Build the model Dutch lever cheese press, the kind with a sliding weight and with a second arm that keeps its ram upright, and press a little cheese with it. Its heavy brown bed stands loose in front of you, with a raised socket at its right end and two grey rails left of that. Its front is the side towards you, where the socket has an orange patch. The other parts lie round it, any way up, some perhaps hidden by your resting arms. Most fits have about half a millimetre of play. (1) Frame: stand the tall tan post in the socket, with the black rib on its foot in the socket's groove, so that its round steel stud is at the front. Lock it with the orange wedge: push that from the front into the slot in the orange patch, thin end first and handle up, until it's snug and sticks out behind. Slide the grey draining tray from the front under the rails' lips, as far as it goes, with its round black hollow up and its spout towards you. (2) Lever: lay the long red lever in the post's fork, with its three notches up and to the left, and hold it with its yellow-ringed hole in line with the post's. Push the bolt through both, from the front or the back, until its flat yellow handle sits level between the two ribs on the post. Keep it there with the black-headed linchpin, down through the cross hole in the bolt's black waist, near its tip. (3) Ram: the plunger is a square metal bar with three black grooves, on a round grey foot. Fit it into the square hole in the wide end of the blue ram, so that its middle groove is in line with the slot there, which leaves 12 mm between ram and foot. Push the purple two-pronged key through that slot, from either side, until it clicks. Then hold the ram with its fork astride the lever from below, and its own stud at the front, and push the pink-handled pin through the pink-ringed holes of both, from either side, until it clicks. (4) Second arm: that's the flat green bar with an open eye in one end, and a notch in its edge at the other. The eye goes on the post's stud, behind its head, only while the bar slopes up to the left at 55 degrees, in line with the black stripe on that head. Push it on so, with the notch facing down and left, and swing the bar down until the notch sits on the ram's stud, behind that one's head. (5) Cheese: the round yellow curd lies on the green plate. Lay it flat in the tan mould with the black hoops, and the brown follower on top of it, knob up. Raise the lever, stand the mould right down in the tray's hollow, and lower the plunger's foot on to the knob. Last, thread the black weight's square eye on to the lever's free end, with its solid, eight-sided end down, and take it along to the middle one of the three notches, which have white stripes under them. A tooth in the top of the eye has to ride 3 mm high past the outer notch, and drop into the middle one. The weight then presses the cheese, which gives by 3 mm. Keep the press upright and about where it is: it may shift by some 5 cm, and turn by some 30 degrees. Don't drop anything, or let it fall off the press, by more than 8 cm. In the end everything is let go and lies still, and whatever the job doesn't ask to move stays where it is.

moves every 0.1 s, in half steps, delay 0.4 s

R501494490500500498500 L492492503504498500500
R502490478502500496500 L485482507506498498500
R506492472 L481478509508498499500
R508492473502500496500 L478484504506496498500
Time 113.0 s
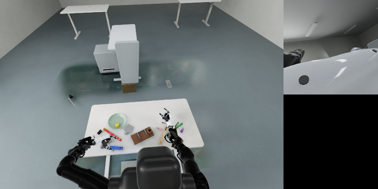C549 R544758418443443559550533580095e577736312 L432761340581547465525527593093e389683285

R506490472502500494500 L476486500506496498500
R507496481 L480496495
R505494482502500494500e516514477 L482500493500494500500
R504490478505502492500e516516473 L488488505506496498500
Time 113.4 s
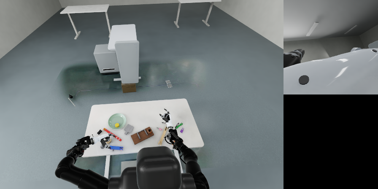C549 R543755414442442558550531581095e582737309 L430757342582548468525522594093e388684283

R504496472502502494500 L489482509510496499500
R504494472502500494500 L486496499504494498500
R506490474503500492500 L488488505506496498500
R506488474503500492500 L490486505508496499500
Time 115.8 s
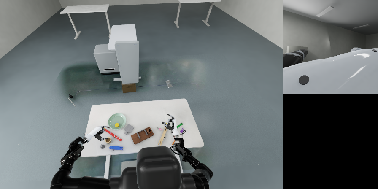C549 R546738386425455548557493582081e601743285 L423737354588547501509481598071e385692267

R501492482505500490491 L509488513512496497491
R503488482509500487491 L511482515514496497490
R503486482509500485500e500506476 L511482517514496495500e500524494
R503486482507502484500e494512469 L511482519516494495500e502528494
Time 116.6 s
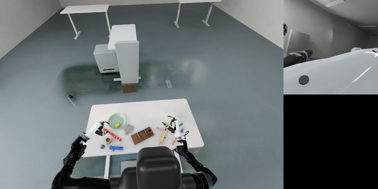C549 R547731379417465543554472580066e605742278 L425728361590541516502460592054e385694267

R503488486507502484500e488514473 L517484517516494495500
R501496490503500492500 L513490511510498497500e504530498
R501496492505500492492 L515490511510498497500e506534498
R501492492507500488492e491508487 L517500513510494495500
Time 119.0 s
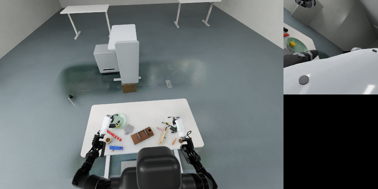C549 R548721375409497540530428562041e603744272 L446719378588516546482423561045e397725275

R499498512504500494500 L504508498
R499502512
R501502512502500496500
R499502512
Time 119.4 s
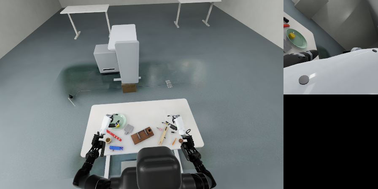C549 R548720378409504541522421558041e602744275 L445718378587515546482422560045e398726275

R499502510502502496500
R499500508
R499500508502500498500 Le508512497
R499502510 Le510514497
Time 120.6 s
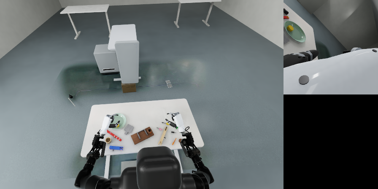C549 R548721384409508542517418554041e601744281 L445719378587515546481423561045e399729274

hold
hold
hold
R479514490496496504500
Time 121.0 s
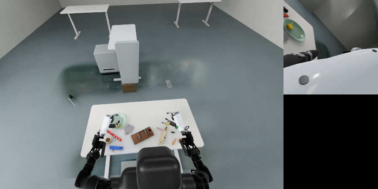C549 R548721385410509542516417553041e600745282 L445719378587515546481423561045e400729274

R457526479489492507500
R444534472485490509500
R442534472485490509500
R450528474487490507500
R452528474487490509500
R448532474485490509500
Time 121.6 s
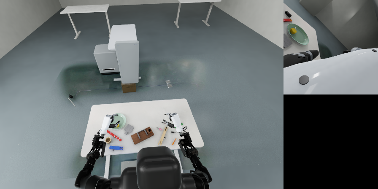C549 R542725383408509538516420558041e598746281 L445719378587515546481423561045e400729274

R448532474485490509500
R448528474487490509500
R444532472485490509500
R448530474487490509500
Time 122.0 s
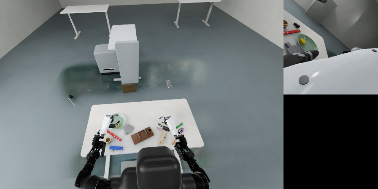C549 R531731378405507530516427566041e594748279 L445719378587515546481423561045e400729274

R450530474487490509500
R446532472485490509500e488504501
R448532474485492509500e490502503
R455526479487492507500
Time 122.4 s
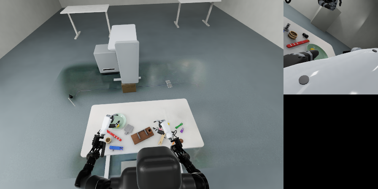C549 R520737372403504522514435574041e590751277 L445719378587515546481423561045e400729274

R459522481489492507500
R463520483491494507500
R469516488492494505500
R477514488494496506500e501498512
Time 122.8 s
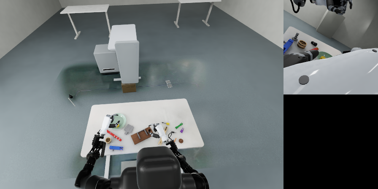C549 R509744366401500515512443581041e587752277 L445719378587515546481423561045e400729274

R481510491496496504500e505496512
R488508497496498500500
R490506497
R488506493498498502500
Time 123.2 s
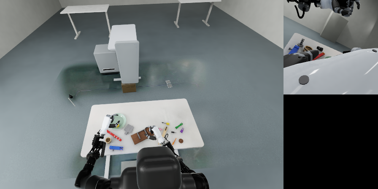C549 R501748363401496510511449585041e583753277 L445719378587515546481423561045e400729274

R488506493496498504500
R488508495
R488508495496498502500e503496510
R494504498e507496511
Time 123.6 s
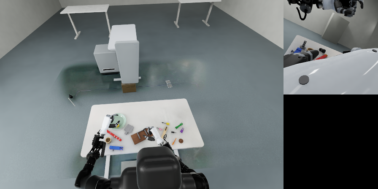C549 R499750361400496509510451586041e583753278 L445719378587515546481423561045e400729274

hold
hold
hold
L523524494494502496500e508510497
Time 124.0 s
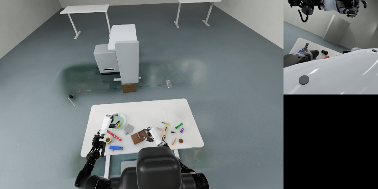C549 R496751360400494507509453588041e583753279 L445719378587515546481423561045e400729274

L582578470481508483500e527534486
L649626435468516466500e552560472
L682624405461518455500e569570459
L668586402463514455500e571562457
L614540428476510466500e551540468
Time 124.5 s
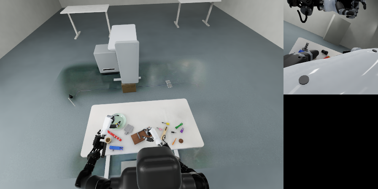C549 R496751360400495507509453588041e583753279 L450723377588515544480426564045e402731273

L546510469491502483500e523516486
L506500496
hold
hold
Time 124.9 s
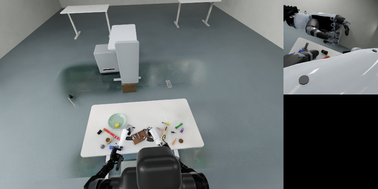C549 R496751360400495507509453588041e583753279 L482744359595499532472451582045e412742267

hold
L485502511500496502500e498498500
L443504536503486508500e494498500
L391508564505474516500e492496495
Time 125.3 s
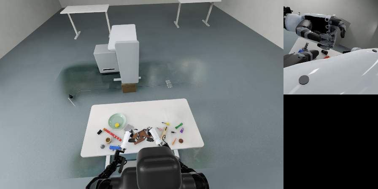C549 R496751360400495507509453588041e583753279 L486745357595495532470454583044e415744265

L346510577502464522500e488494493
L314508574500456524500e487492491
L301504561498456522500e486492493
L312500542497460518500e488492493
L348498523497466514500e490494493
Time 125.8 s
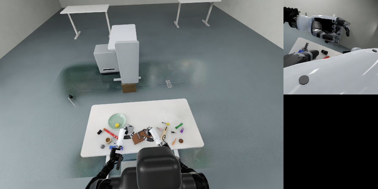C549 R496751360400495507509453588041e583753279 L469745367589501545462449577044e414743265

L405500507497478508500e492496495
L464504501498492504500e496498498
L492502499
hold
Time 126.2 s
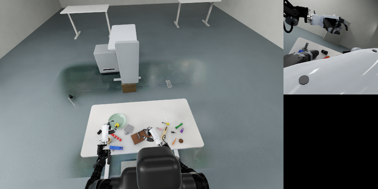C549 R496751360400495507509453588041e583753279 L430744379570512570447442563044e412742264

hold
hold
R496502496502496496500e504498506
R483506485509488487500e516490521
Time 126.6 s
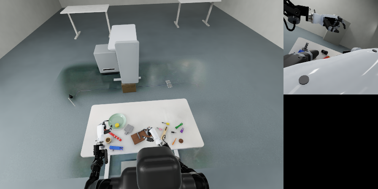C549 R496751360400495507509453588041e583753279 L422744380565515574445442560044e411742263

R470516470518478471500e531478544
R471528464527470458500e545462564
R487544463532466446500e554446576
R512564473535466436500e560428581
R549580490539468431500e562410579
R587584513540474427500e563396571
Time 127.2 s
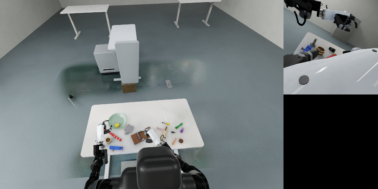C549 R492754356400509496492446584041e588749286 L422744380565515574445442560044e411741263

R625580539540482423500e560386557
R652562557538488427500e555386538
R665540568533494434500e549390522
R663520568528500442500e539402509
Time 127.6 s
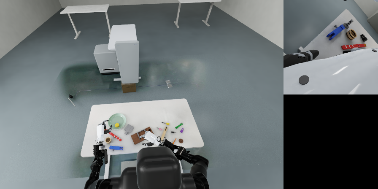C549 R496769350419555480446443562041e599735300 L422744380565515574445442560044e411741263

R646504561524504454500e532418498
R613494545516506467500e523440494
R568492527511504481500e513464493
R525494512505500492500e504486496
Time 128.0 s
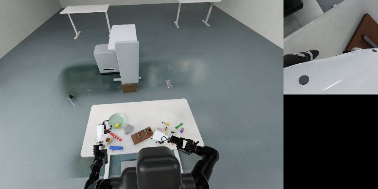C549 R527782359458590492418466545041e609714308 L422744380565515574445442560044e411741263

R504498500
hold
hold
hold
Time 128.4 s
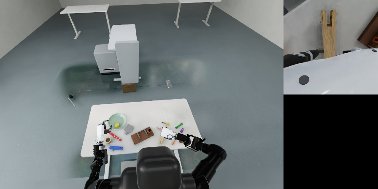C549 R546781367477597503413479545041e614702307 L422744380565515574445442560044e411741263

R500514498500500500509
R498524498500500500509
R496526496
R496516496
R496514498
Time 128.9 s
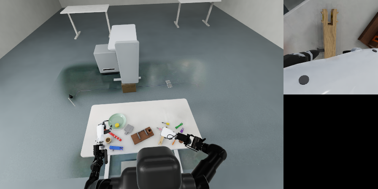C549 R547781367478597503413479544041e614702307 L422744380565515574445442560044e411741263

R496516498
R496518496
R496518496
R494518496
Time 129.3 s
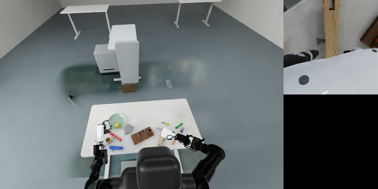C549 R546784367478597503413479545043e613704307 L422744380565515574445442560044e411741263

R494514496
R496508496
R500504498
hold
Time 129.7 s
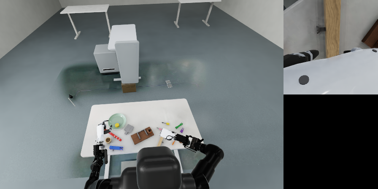C549 R546787367478597503413479545043e612706308 L422744380565515574445442560044e411741263

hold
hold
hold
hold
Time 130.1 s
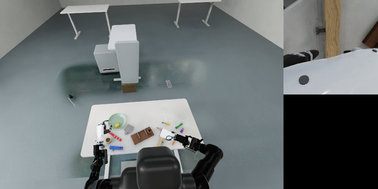C549 R545788367478597503413479545043e611707308 L422744380565515574445442560044e411741263

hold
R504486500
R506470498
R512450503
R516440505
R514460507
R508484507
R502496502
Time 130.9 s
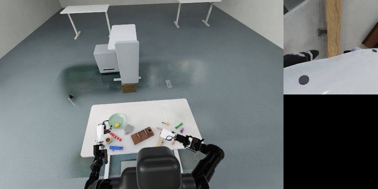C549 R546785366478597502413479544043e613705308 L422744380565515574445442560044e411741263

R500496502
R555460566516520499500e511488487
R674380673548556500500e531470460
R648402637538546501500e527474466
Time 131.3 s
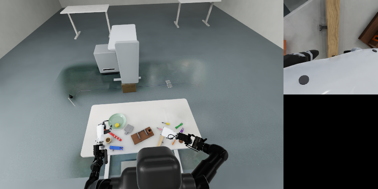C549 R548779367478597503413479544043e615700305 L422744380565515574445442560044e411741263

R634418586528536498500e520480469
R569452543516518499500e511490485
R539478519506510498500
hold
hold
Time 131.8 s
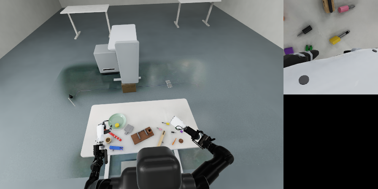C549 R572761390482593530427466560043e619697301 L422744380565515574445442560044e411741263

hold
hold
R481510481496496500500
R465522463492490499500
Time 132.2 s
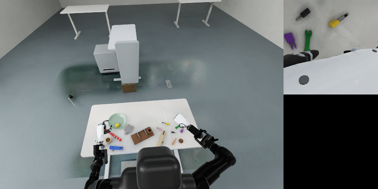C549 R578757393484592536431464562043e620696299 L422744380565515574445442560044e411741263

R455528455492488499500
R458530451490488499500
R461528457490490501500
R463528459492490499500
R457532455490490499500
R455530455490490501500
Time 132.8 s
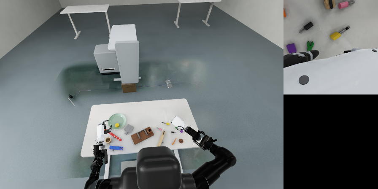C549 R571761386482594530427467559043e620696298 L422744380565515574445442560044e411741263

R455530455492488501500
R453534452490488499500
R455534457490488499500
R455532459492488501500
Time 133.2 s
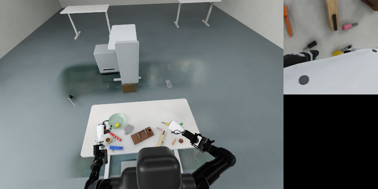C549 R563767378480595523423471556043e620696299 L422744380565515574445442560044e411741263

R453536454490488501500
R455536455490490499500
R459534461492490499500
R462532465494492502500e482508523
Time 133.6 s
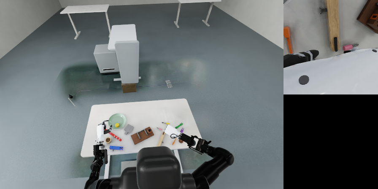C549 R554773369479597515418474551043e619699300 L422744380565515574445442560044e411741263

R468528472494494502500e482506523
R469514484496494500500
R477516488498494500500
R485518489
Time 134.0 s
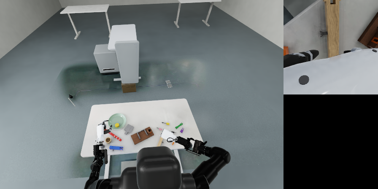C549 R546780361478597508415477547043e617702303 L422744380565515574445442560044e411741263

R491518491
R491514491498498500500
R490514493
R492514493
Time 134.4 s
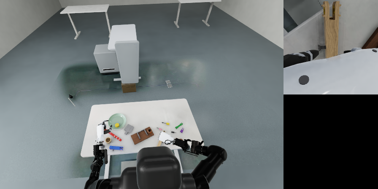C549 R541784358478597504413478544043e614703306 L422744380565515574445442560044e411741263

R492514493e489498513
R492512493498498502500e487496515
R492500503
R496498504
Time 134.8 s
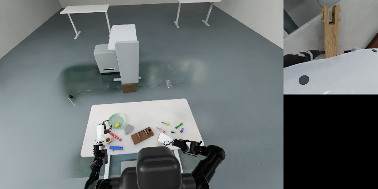C549 R539786357478598504413479544043e613705307 L422744380565515574445442560044e411741263

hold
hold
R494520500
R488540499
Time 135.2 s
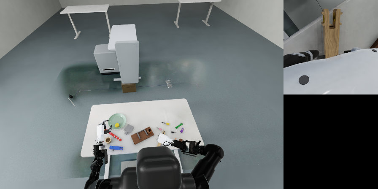C549 R538788356478597503412479543043e611705309 L422744380565515574445442560044e411741263

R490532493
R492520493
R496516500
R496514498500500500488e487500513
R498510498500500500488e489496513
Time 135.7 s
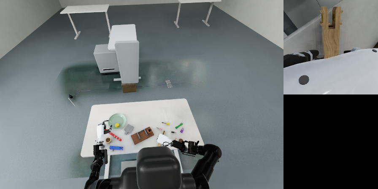C549 R537792356478597503412479543043e610707310 L422744380565515574445442560044e411741263

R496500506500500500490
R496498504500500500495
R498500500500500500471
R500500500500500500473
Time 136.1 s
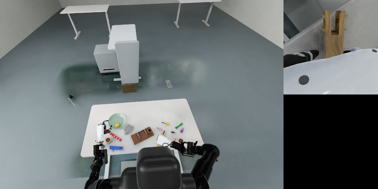C549 R537796355478597502412479543039e608709311 L422744380565515574445442560044e411741263

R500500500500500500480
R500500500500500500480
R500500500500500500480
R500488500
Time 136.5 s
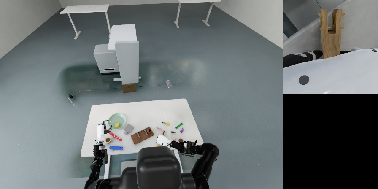C549 R536796356478597502412479543025e607708312 L422744380565515574445442560044e411741263

R500476500
R502464502
R502456504
R502470506
R502488506
hold
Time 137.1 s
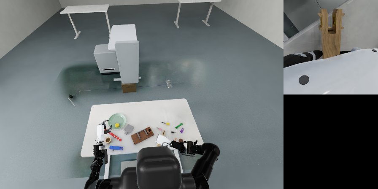C549 R536793355478597502412479543025e608707312 L422744380565515574445442560044e411741263

hold
hold
R493468512498510504490
R484440521493520508490
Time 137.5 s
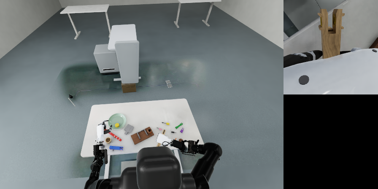C549 R536789355478597502412479543025e610703311 L422744380565515574445442560044e411741263

R478430532489526511490
R477436534485528515490
R475442536481526517490
R475448534479524516490
R475452534479520518490
R476456532476518520490
